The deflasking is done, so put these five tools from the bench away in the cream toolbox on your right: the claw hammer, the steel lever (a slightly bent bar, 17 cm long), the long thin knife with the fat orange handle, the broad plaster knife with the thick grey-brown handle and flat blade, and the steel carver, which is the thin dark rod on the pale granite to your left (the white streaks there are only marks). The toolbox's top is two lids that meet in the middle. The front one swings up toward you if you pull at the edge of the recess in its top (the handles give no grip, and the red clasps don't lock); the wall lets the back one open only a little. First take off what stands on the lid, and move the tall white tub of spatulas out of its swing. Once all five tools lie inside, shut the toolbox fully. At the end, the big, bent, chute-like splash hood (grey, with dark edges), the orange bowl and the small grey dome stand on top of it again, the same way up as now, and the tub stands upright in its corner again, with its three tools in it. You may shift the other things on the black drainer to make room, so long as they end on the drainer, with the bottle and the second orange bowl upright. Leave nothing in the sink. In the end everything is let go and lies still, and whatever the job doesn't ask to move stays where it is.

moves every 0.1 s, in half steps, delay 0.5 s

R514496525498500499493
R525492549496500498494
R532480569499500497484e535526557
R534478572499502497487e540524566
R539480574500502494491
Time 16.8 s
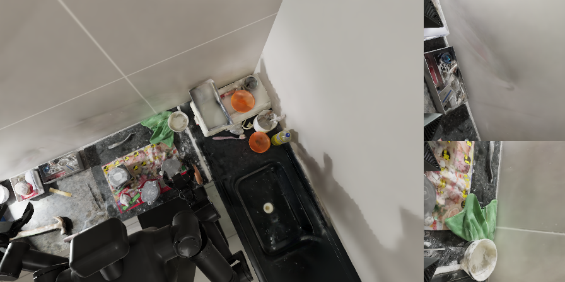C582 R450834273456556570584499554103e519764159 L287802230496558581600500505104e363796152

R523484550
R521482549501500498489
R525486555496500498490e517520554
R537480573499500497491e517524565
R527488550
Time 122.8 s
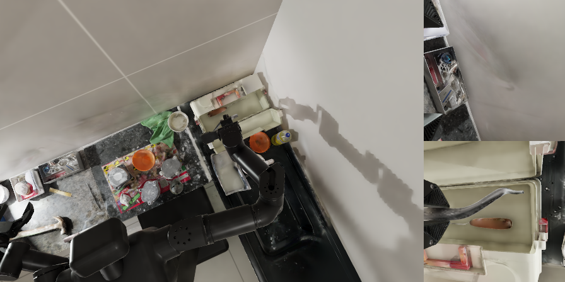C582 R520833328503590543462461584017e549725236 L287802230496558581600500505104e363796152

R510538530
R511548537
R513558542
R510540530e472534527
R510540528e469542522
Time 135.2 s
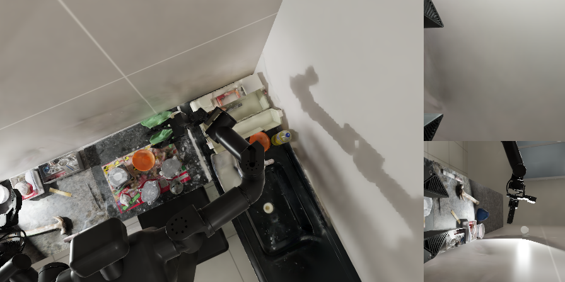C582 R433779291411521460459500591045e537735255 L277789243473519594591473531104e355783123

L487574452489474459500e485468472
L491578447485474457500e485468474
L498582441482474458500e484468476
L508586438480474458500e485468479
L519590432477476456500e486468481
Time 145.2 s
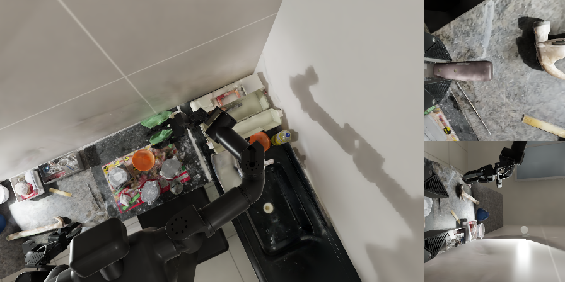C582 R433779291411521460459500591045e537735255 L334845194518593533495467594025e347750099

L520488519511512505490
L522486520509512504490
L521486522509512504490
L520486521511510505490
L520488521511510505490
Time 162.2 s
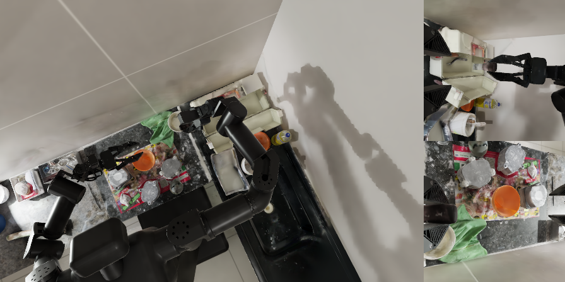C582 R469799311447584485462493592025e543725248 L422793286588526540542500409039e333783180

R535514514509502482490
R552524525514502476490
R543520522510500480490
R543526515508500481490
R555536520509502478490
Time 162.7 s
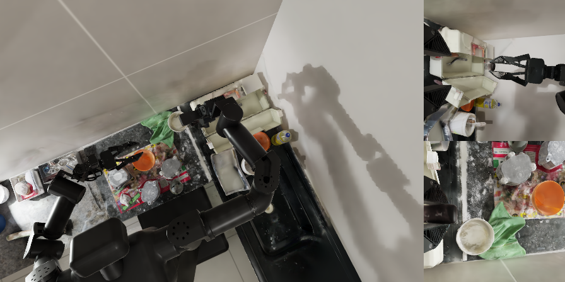C582 R481804317467594495461491592025e544724247 L422793286588526540542500409039e333783180

R558540521509504478490
R556542521508502481490
R558546521507502483490
R561548520507502483490
R537532509505500489490
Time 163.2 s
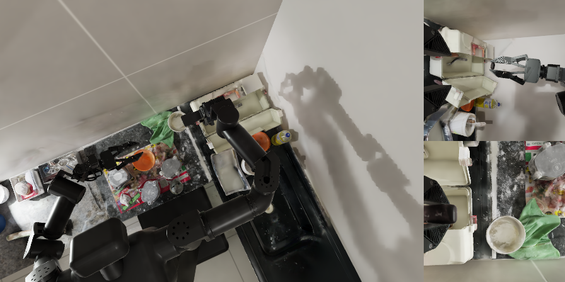C582 R492808323484599506460488591025e544724247 L422793286588526540542500409039e333783180

R536534508504500491490
R548542515504500491490
R560554516503502488490
R539536509501502492490
R532538506501502492490
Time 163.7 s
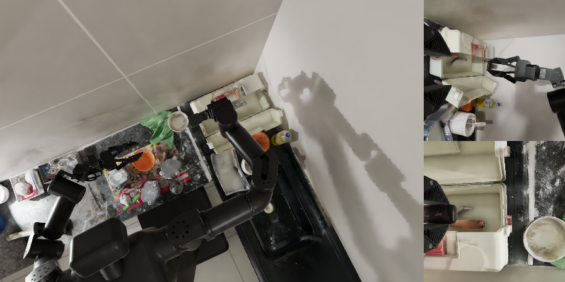C582 R505817330499599514460487591025e543726248 L422793286588526540542500409039e333783180

R542548515504500491490
R553560513505500489490e491532507
R541566510501502492490e487538510
R528578500498502495490
R521578502500500496490
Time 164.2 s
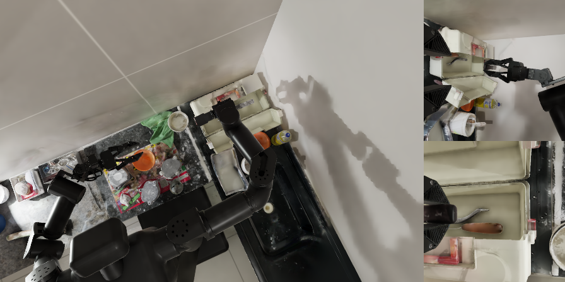C582 R515826334506598518460486590025e542728250 L422793286588526540542500409039e333783180

R514574503
R507578499
R503582497
R506552496
R506550496
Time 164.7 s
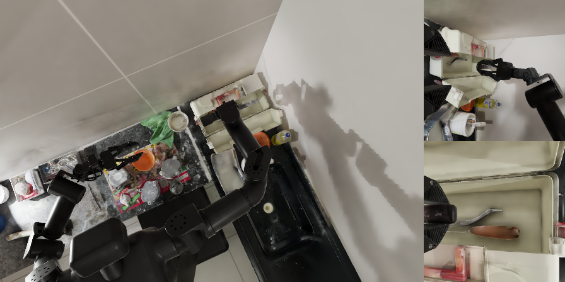C582 R523840338511597521459485590025e538735253 L422793286588526540542500409039e333783180

R504556502
R502562494
R504550495
R508532497
R506528496
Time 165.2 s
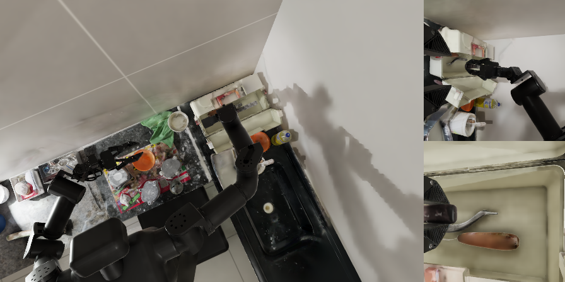C582 R523856340512597521459485590025e532744257 L422793286588526540542500409039e333783180

R505526498
R504526495
R503522497
R506520496
R506518496
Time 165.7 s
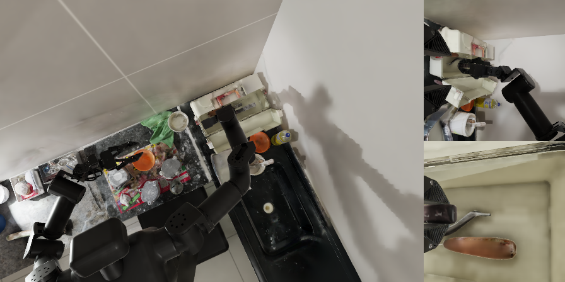C582 R523866340512597521459485590025e526751260 L422793286588526540542500409039e333783180

R506518496
R506518496
R504512495
R505508493
R503508493
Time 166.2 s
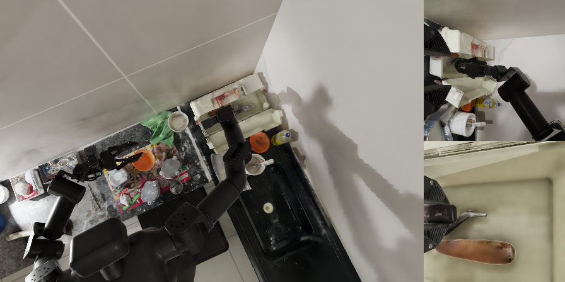C582 R523871341512597521459485590025e522754261 L422793286588526540542500409039e333783180

R503508493
R504508491
R504508491
R504508491
R504508491
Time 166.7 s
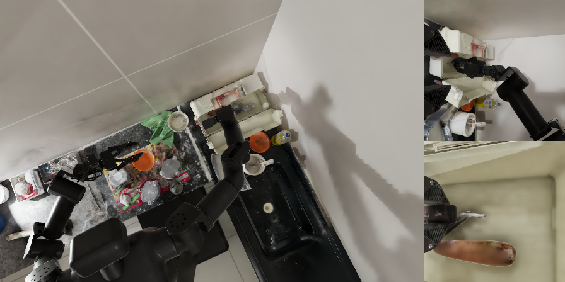C582 R523873341512597522460485590025e520756261 L422793286588526540542500409039e333783180

R504508491
R504508491
R504508491
R504508491
R504508491
R504508491499500497514
R504508491499500497512
R504508491497498497510
R503506493
R500504494
R501504492
R501504492
R500476489
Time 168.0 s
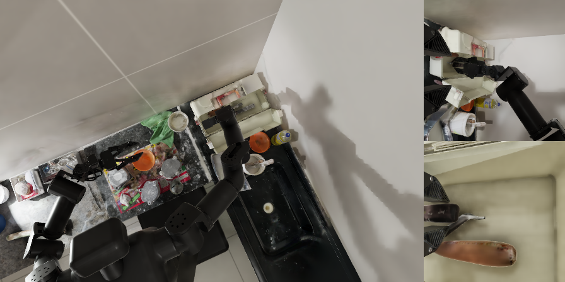C582 R523873341513597522460485590034e520756261 L422793286588526540542500409039e333783180

R499446487
R500406494
R497382497
R494372500
R492374499
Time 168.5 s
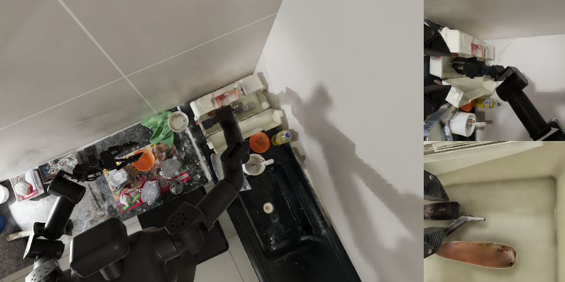C582 R523872340513597521459486590036e521754261 L422793286588526540542500409039e333783180

R481390494501500507500
R473404491499500513500
R454426481492498520500
R436438476489498528500
R434452476489498528500
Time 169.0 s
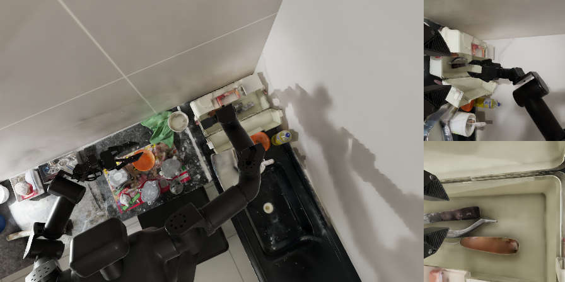C582 R523849336514597519459488590036e535740255 L422793286588526540542500409039e333783180

R440458478488498525500
R449468482489500521500
R450468484491500522500
R446466478489500526500
R454468481491500522500
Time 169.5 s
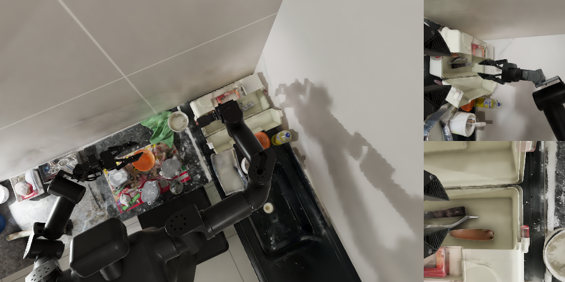C582 R512831330497599512460488591036e541731250 L422793286588526540542500409039e333783180

R456468482489500521500
R446466478488498525500
R451470482489498521500
R452472480489500521500
R444468477488500525500
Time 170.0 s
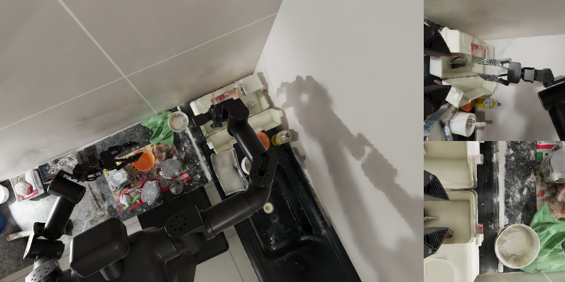C582 R497824323475597500461490591036e542729249 L422793286588526540542500409039e333783180

R451472478489498521500
R451474476489498521500
R446472474486500524500
R453476477487500521500
R451476476489498521500
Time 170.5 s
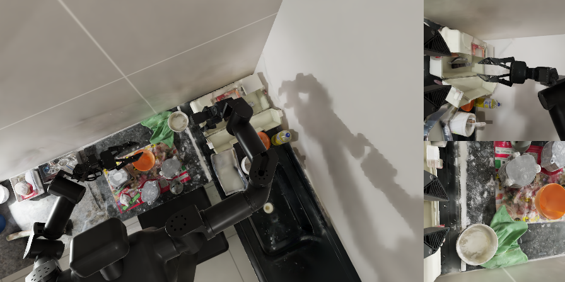C582 R483817316456589489461492592036e542730250 L422793286588526540542500409039e333783180

R445472471488498525500e496522500
R450478473487498523500e496524498
R449478471487498523500
R446474469486498524500
R450474473487498521500
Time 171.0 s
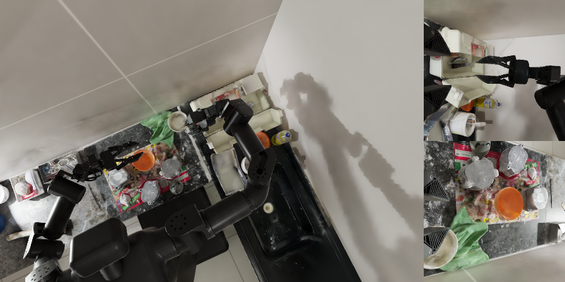C582 R469809310438576479461494592036e541732251 L422793286588526540542500409039e333783180

R448476473487498521495
R443470470486498524495
R447476470487498523500
R451478472487498521500
R454478475490498520500
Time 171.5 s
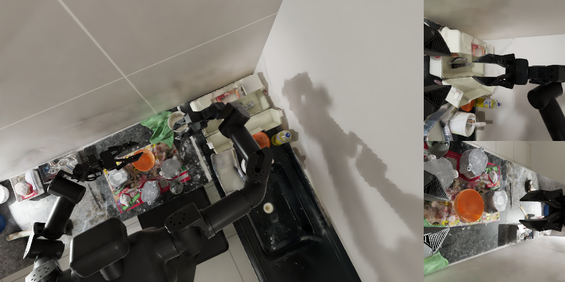C582 R456803303424558470461496592036e539736252 L422793286588526540542500409039e333783180

R460482477491498518500
R468486483492500514500
R480492490494500509500
R483490493495500507500
R483490493495500507500
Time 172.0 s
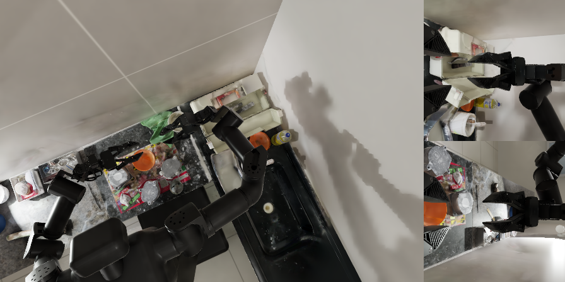C582 R443796296415538463460499592031e537741253 L422793286588526540542500409039e333783180

R483492493497500507500
R485492494498500506500
R487494495496500505500
R487492495496500505500e497516497
R487494495498500506500
